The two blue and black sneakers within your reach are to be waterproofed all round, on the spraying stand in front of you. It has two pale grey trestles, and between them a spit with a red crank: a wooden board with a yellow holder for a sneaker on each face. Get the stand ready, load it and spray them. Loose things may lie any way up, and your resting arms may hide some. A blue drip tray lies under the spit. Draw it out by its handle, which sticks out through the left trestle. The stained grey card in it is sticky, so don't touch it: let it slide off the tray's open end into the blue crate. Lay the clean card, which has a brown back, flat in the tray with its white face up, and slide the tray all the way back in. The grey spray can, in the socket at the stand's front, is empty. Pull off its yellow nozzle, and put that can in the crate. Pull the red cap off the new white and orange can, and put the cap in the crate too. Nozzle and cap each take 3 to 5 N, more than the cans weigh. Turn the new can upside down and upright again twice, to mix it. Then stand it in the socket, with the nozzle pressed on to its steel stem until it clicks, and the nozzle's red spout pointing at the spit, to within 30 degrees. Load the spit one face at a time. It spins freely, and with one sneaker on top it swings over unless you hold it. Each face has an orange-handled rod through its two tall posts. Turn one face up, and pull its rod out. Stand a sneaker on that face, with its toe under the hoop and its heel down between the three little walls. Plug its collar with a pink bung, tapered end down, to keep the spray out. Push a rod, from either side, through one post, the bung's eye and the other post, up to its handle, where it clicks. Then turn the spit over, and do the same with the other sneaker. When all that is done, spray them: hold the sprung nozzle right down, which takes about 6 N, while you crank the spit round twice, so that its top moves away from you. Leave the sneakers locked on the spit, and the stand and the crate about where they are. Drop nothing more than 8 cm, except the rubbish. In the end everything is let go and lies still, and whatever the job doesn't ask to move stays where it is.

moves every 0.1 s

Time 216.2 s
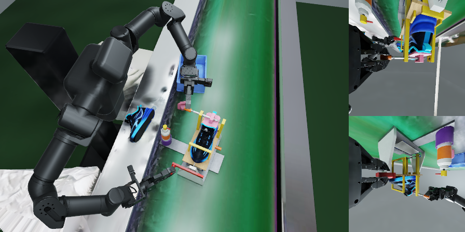C558 R490753334588500548499400500020e372698293 L509716396491500400501400500018e480671519

L514499494
L511499496
L512499495
L510499496
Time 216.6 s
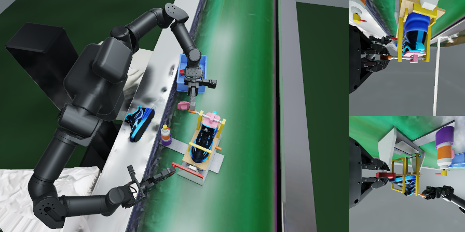C558 R490753334588500548499400500020e372698293 L514716394490500400501400500018e484670515

L508499497
L509499497
L509499496
L506499498
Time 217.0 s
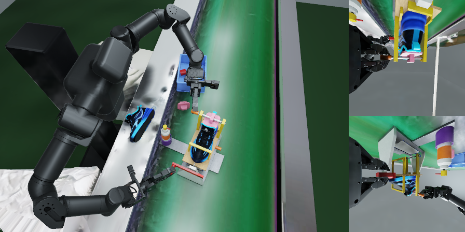C558 R490752334588499548499400500020e372698293 L517716393490500400501400500018e486670513

L505499498
L505499498
L506500498
L505499498
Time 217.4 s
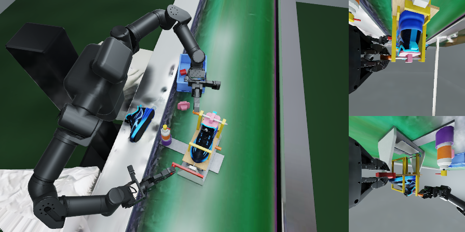C558 R490752334588499548499400500020e372698293 L519716392490500400501400500018e487670512

L505499498
L505499498
L504499499
L504499499
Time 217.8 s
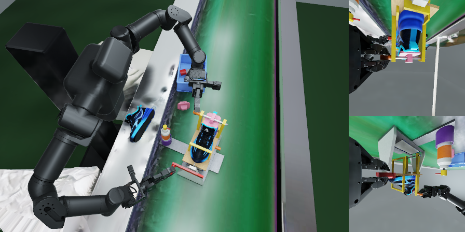C558 R490752334588499548499400500020e372698293 L519716391490499401502400501018e488670511

L503500499
L503500499
L503499499
L503499499
L503500499
L503500499
L503499499500500499521
L503499499500500499521
L503500500500499499518
L501500501500500500507
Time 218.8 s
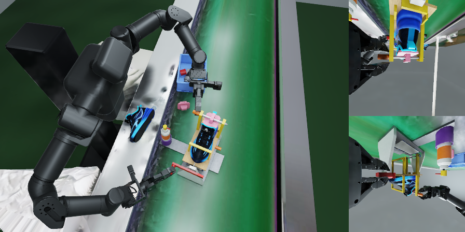C558 R490752334588499548499400500020e372698293 L520716391490499400501400501037e488670511

hold
hold
hold
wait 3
L501500509
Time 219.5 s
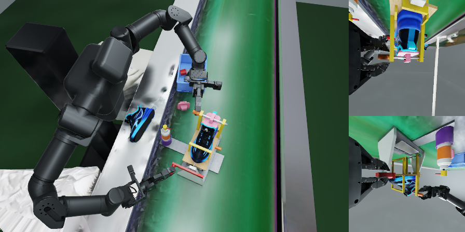C558 R490752334588499548499400500020e372698293 L520716392490499401501400501038e488670511

L501500519
L504501530
L504501536
L505501529
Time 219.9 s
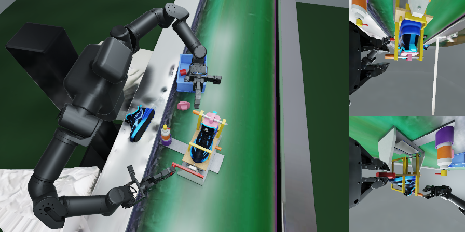C558 R490752334588499548499400500020e372697293 L521716403489499401501400501038e484669515

R500495500 L505502529
R501490499 L503501533
R501491499 L504502528
R503484498 L503501520
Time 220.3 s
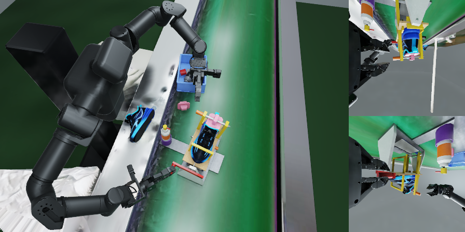C558 R491749334588500548500400500020e372695292 L522716413489499401501400501038e481669519

R506474497 L502500518
R511469494 L503501513
R515470492 L502501505
R519473490
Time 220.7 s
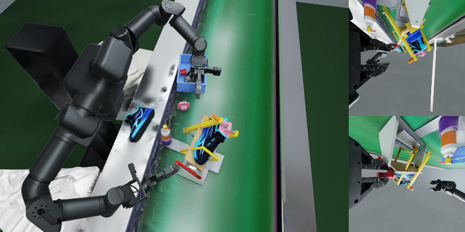C558 R495738332588500548500400500020e374688288 L523716417490499401501400501038e480669519

R522475489
R526480487 L499501502
R529483485
R530489485
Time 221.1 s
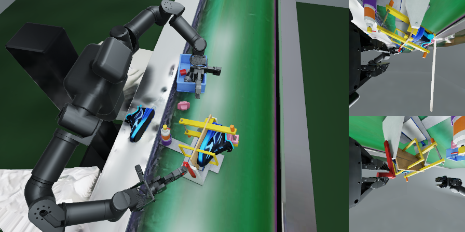C558 R505731327588500548500400500020e379686285 L523716418490499400501400500038e479669520

R531493484
R532499484
R532503484
R531509484
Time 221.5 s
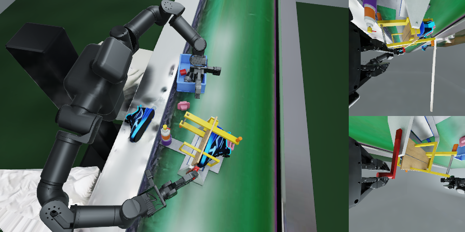C558 R516731322587500549500400500020e387694286 L522716418490499401501400501038e479669520

R530513484
R527518486
R525522487
R520525489
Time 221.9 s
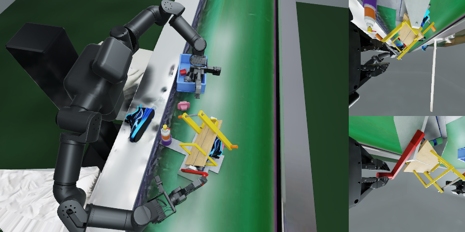C558 R526738317587499549499400500020e397704290 L522716418490499401501400501038e479669520

R515524491
R511520493
R507518495
R504515496
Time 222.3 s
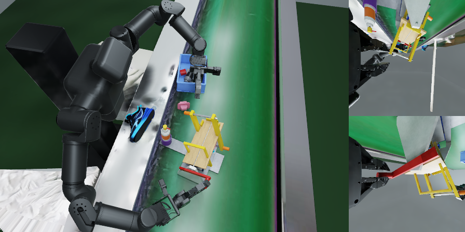C558 R530746315587499549499400500020e403709293 L522716418490499401501400501038e479669520

R503513497
R502511497
R502510497
R501508498
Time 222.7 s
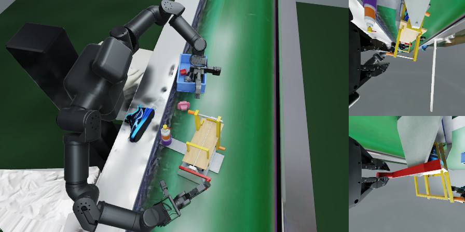C558 R530749315587499548499400500020e406710294 L522716418490499401501400501038e479669520

R501507498
R501507498
R501507498
R500506498
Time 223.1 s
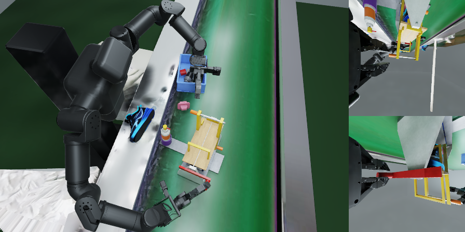C558 R531751315587499548499400500020e407711295 L522716418490499401501400501038e479669520

R500504498
R500503498
R500502498
R500502498
R500502498
R500502498
R500502498
R500502498
R500502498 L498501489500500499500
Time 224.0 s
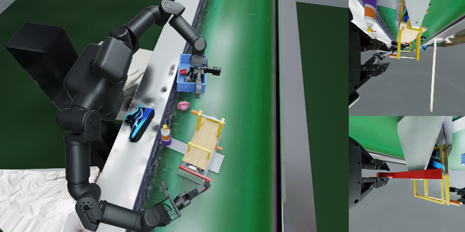C558 R531752315587499548499400500020e407711295 L522716417490499400501400500038e479669519

R500502498 L495502478500500498500
R500502498 L492502468499501498500
R500502498 L491502464499501498500
R500502498 L492502470
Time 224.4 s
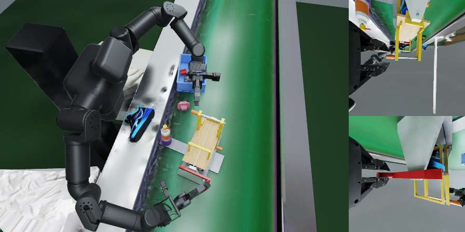C558 R531752315587499548499400500020e407711295 L520717405490499401498400501038e482669517

R500502498 L493501472499501499500
R500502498 L494501468500501498500
R500502498 L494500470
R500502498 L496499476
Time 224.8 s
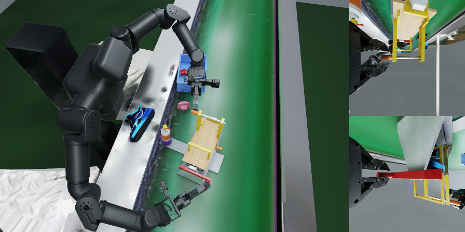C558 R531752315587499548499400500020e407711295 L518718394489499401496400501038e486670513

R500502498 L499500487499500500462
R500502498 L498500495499500500462
R500502498 L500500499500500500473
R500502498 L500500499500500500483
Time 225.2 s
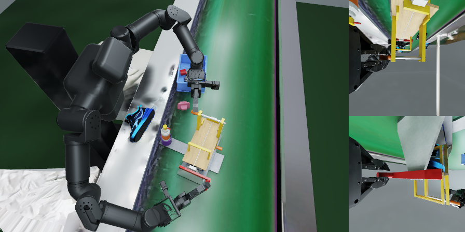C558 R531752315587499548499400500020e407711295 L517718392489499401496400502018e487671512

R500502498 L500500499500500500483
R500502498 L500500499500500500483
R500502498 L498500498
R500502498 L496500498
R500502498 L492500501
R500502498 L488500503
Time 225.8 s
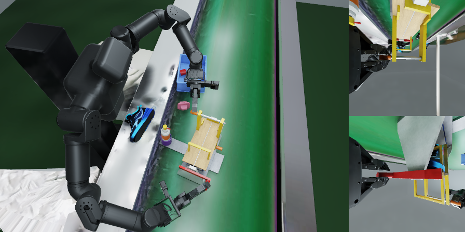C558 R531752315587499548499400500020e407711295 L516717392489499401495400502018e486671513

R500502498 L486501504
R500502498 L487501504
R500502498 L488501503
R500502498 L490501503
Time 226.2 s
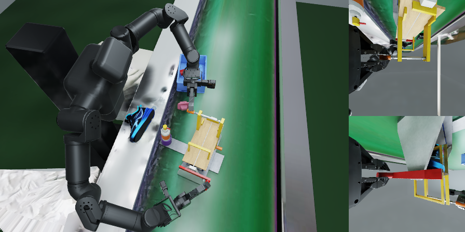C558 R531752315587499548499400500020e407711295 L512718395489499401495400502018e483671516

R500502498 L491501502
R500502498 L493501502
R500502498 L493501502
R500502498 L493501502
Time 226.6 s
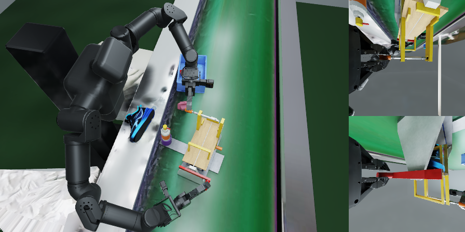C558 R531752315587499548499400500020e407711295 L509718396489499401496400502018e481671518

R500502498 L493501502
R500502498 L495501501
R500502498 L497501500
R500502498
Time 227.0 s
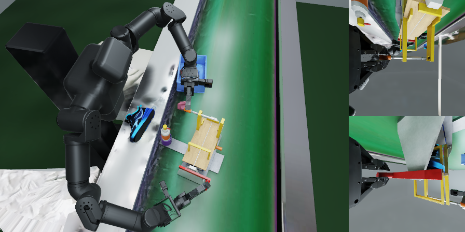C558 R531752315587499548499400500020e407711295 L508718396489499401496400502018e480671519

R500502498
R500502498
R500502498
R500501498
R500501498
R500502498
R500502498 L489501505
R500501498 L479501510
R500501498 L468501515
R500502498 L464502518
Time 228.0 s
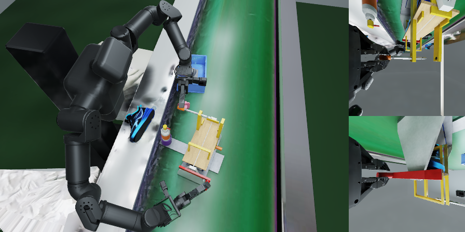C558 R531752315587499548499400500020e407711295 L498719401488499401495400501018e473671524

R500502498 L461502520
R500501498 L461501520
R500501498 L464502526502499500490
R500501498 L468504532503499500490
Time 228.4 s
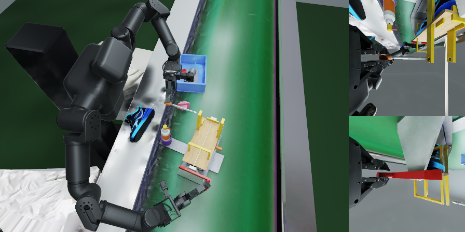C558 R531752315587499548499400500020e407711295 L482720411488501401495400499018e457671532

R500501498 L502512528516496496490
R500501498 L531520521529494492490
R500501498 L547521518532494488490
R500501498 L545527516531494489490
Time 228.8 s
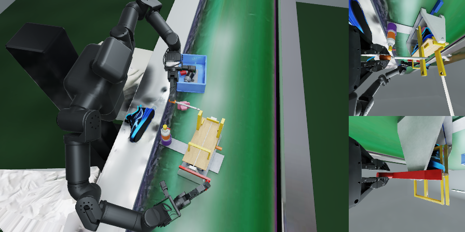C558 R531752315587499548499400500020e407711295 L492732420497543410486410458018e449669535

R500501498 L541532514529495490490
R500501498 L538534512527496491490
R500501498 L535537511525496492490
R500501498 L533539511524495493490
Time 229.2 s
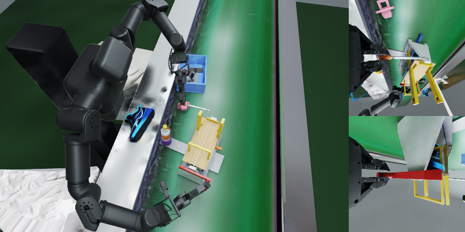C558 R531752315587499548499400500020e407711295 L506748426510574434480437425018e459669532

R500501498 L531543512523495494490
R500501498 L529546511523496494490
R500501498 L528548511522497494490
R500501498 L525548510521497495490
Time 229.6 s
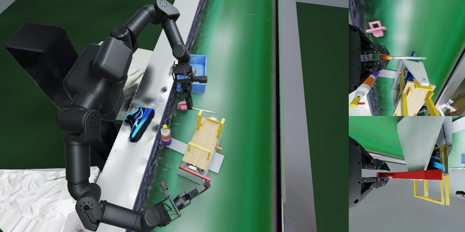C558 R531752315587499548499400500020e407711295 L518767430521590463479467408018e474670523

R500501498 L524550511520496495490
R500501498 L523551510519497495490
R500501498 L521550510517497496490
R500501498 L520548509516497496490
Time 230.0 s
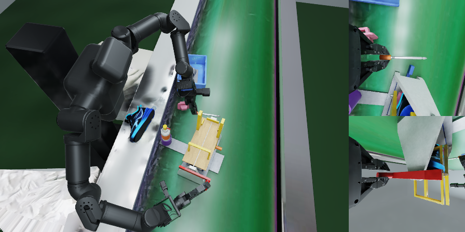C558 R531752315587499548499400500020e407711295 L527786434529595489482494402018e488676509

R500501498 L513542506510498498490
R500501498 L506536503504499499490
R500501498 L504527504
R500501498 L502520502
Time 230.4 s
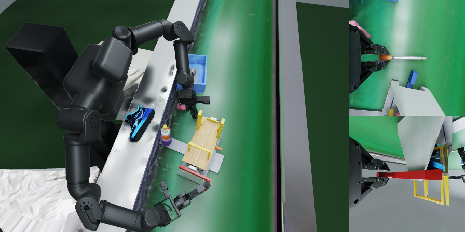C558 R531752315587499548499400500020e407711295 L529800435531595495482500402018e493682501

R500501498 L503510501
R500501498 L503503501
R500501498 L504500500
R500501498 L504499500
R500501498 L504499500
R500501498 L504499500
R500501498 L504499500
R500501498 L504499500
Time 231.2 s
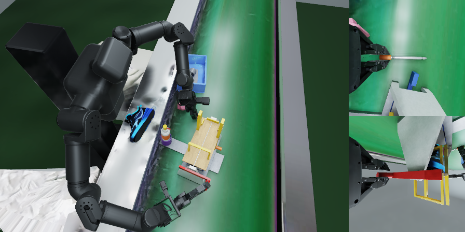C558 R531752315587499548499400500020e407711295 L529801435531595495483501402018e493684500

R500501498 L504500500
R500501498 L503500500
R500501498
R500501498
R500501498
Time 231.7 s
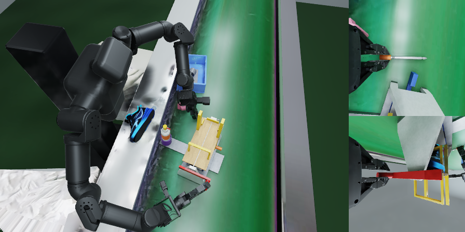C558 R531752315587499548499400500020e407711295 L530801435531595495483501401018e493684500

R500501498 L500499500500500500521
R500501498 L500499500500500500521
R500501498 L500500500500500500518
R500501498 L499500500500500500507
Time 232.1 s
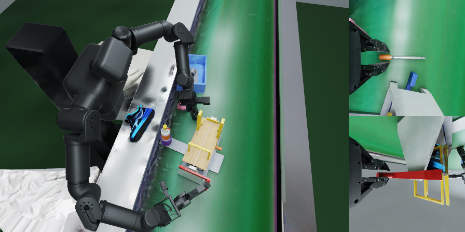C558 R531752315587499548499400500020e407711295 L530801435531595495483501401036e493684500

R500501498
R500501498
R500501498
R500501498
R500501498 L496489501
R500501498 L492478502
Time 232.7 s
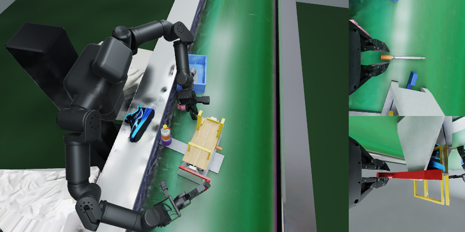C558 R531752315587499548499400500020e407711295 L529798435531595495483501401037e492682502

L488465505
R500501498 L483458508499500498500
R500501498 L479458518498501495523
R500501498 L475462526497502493523
